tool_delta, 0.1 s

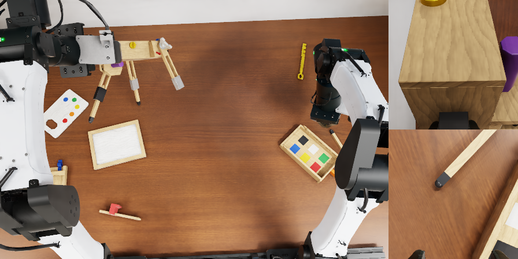R 363 810 350, 30 95 -12, -39 1 -92, 36. L -215 605 424, 32 79 53, 8 54 -84, 14. Camera 896, 0 93 37, 100 0 0

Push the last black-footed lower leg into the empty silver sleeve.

R519498510497514509501 L500500500500500500486
